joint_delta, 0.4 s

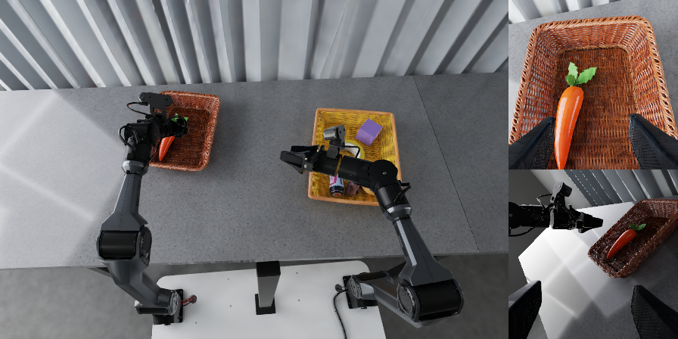R joints 5 72 -60 78 55 -47, 301 -92 287, 49 85 -19, 58 -48 -65, 69. L joints -6 104 -98 0 46 8, 495 250 198, 70 -4 -71, -19 -97 -13, 60. Camera -103 17 955, 48 -2 -88, -8 -100 -2

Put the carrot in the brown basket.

done
